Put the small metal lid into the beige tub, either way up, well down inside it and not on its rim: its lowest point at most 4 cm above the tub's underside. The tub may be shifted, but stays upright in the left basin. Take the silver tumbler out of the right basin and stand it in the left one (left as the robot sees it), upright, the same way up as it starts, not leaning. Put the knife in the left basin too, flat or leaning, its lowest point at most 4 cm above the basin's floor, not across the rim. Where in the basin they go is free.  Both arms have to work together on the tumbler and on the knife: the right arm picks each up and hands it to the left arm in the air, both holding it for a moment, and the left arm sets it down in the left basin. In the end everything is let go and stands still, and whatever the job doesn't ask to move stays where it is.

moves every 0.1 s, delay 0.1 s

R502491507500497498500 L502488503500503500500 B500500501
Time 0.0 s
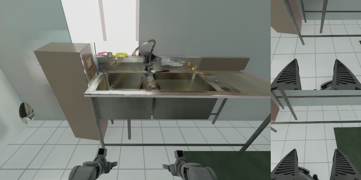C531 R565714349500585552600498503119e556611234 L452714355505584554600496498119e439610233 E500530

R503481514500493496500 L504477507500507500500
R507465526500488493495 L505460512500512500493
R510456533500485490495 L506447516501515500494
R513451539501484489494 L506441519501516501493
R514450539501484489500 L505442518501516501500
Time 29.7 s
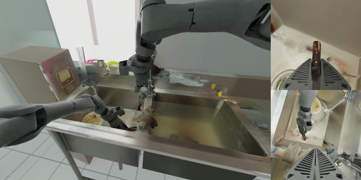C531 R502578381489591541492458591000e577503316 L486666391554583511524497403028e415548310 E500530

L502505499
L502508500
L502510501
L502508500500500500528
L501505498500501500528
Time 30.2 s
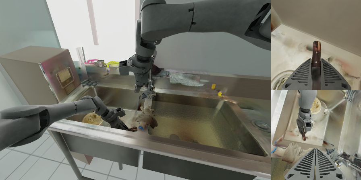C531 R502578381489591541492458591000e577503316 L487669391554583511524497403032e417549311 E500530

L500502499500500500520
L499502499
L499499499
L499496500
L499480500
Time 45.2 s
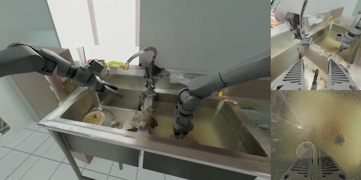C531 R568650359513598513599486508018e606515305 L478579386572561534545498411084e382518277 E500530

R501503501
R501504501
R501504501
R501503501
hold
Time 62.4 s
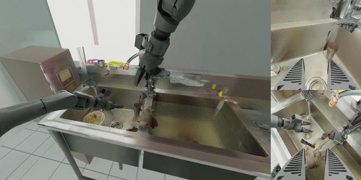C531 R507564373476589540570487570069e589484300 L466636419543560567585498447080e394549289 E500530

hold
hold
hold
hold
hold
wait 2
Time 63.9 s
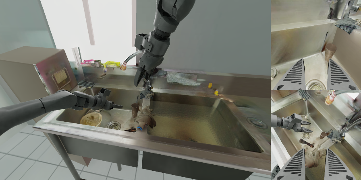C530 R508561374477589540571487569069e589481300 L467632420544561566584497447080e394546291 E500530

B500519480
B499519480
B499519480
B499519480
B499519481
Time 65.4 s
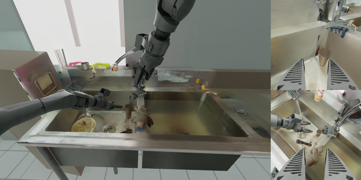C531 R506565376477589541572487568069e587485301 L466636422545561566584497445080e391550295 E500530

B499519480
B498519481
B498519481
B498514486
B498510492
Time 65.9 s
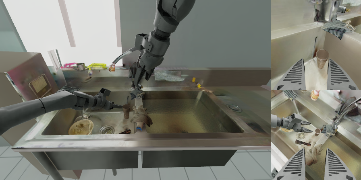C530 R507559376477589540572487568069e588479301 L466630422545561566584497446080e392544294 E500530

B499506496
hold
hold
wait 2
L491502507500497500500e501501501
L466507522499487500500e504505504
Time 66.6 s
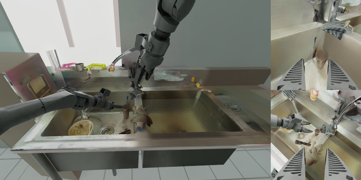C530 R508558374477589540571487569069e590479300 L466630421544561566585497447080e395544292 E500530

L432516537498475499500e508510506
L406532536496466499500e511516508
L389543523494461500500e513519509
L387551502491460500500e514519508
L398554483489464500500e514518507
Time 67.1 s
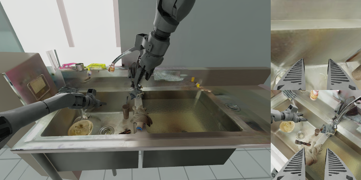C530 R508558374477589540571487569069e590479300 L422642435504565576600495499080e399549295 E500530

L422549472490471500500e512515505
L454535475493482501500e508511503
L483515489497493501500e504505501
L497504497
L499502499
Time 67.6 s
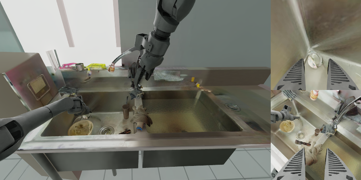C530 R508558374477589540571487569069e590479300 L394658426479573565594497534080e403554297 E500530

L499502499
L499502499
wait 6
L498502502
L497505504
L497505509
L497506511
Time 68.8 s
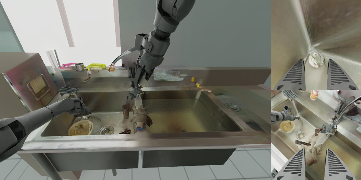C530 R508558374477589540571487569069e590479300 L393660426478574564594498534080e404555298 E500530

L498506512
L498506512
L499506510
L499507508
L501508506
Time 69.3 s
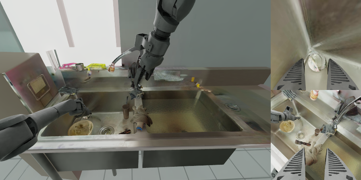C530 R508558374477589540571487569069e590479300 L391666430478574564594498534080e411555303 E500530

L501508504
L502508503
L501508503
L502504503500500499470
L502500503500500499470
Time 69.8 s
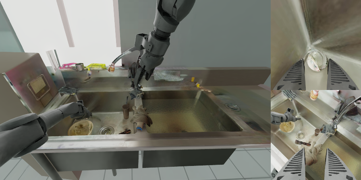C530 R508558374477589540571487569069e590479300 L391671430478574564594498535080e416557306 E500530

L501499502500500500485
L502499501500501500485
L502499501500501500485
hold
L500492499
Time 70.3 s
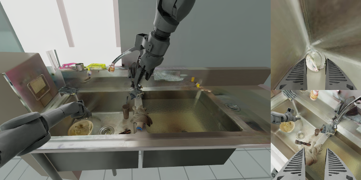C530 R508558374477589540571487569069e590479300 L391671431479574564594497535065e416556307 E500530

L500483499
L501470487
L504459476
L504457465
L504460460
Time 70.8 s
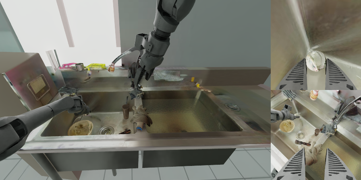C530 R508558374477589540571487569069e590479300 L394656426479574564594496535065e403553297 E500530

L505466453
L507469449
L505475454
L504479461
L501489477
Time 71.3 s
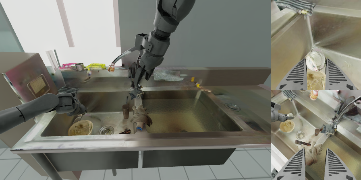C530 R508558374477589540571487569069e590479300 L398638405479574564594497534065e387545278 E500530

L499497491
L499500498
hold
hold
hold
L501504498499501500490e500500499
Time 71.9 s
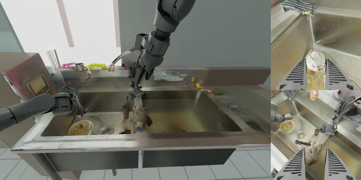C530 R508558374477589540571487569069e590479300 L398637401479574564594497534065e385543275 E500530

L504515494496507500490e500502498
L508530486492513499490e500504498
L508543474488515498490e500506498
L507547464485514498490e501507498
L504541462486511498490e501507499
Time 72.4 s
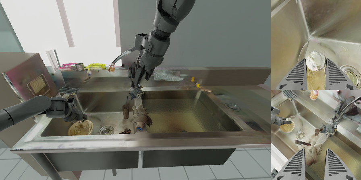C530 R508558374477589540571487569069e590479300 L401649395491582557598498518065e385544274 E500530

L503528472490507498490e501505499
L501514486495503499490e500502500
L501504497
L500500500
hold
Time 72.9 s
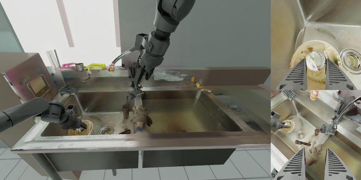C530 R508558374477589540571487569069e590479300 L402658386498588548599497510065e385545274 E500530

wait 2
L499504499
L499507499
L499510499
L499511499
L500508499500500500515
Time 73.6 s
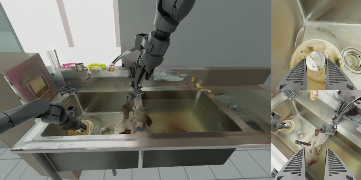C530 R508558374477589540571487569069e590479300 L402660386498588548600498510065e385546274 E500530

L500504500500500500515
L500501500500500499512
hold
L499494500e499502496
L499487500e498500495
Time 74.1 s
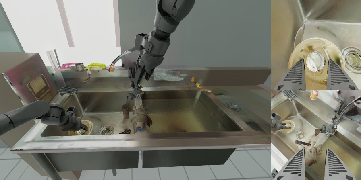C530 R508558374477589540571487569069e590479300 L402661386498588548599497510078e385546274 E500530

L501479495
L503467496
L500464500
L499468500
L499482500
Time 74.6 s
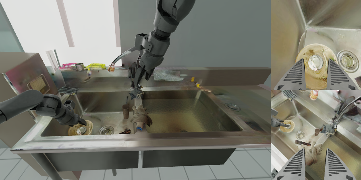C530 R508558374477589540571487569069e590479300 L402648386498588547599497510078e384543272 E500530

L499494500
Le500507497
Le500507497
L501507495
L500503497
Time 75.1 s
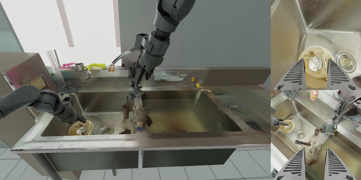C530 R508558374477589540571487569069e590479300 L402644386499588548600497509078e384542271 E500530

L499497502
hold
hold
hold
hold
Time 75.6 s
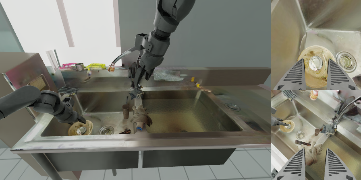C530 R508558374477589540571487569069e590479300 L402644386498588548599497509078e384542271 E500530

hold
hold
hold
hold
hold
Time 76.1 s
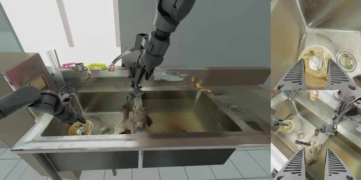C530 R508558374477589540571487569069e590479300 L402644386498588547599497509078e384542271 E500530

hold
hold
hold
hold
hold
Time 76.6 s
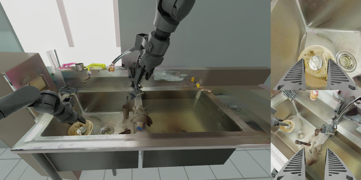C530 R508558374477589540571487569069e590479300 L402644386498588547599497509078e384542271 E500530

hold
hold
hold
hold
hold
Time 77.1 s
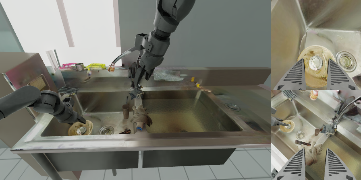C530 R508558374477589540571487569069e590479300 L402644386498588547599497509078e384542271 E500530

done
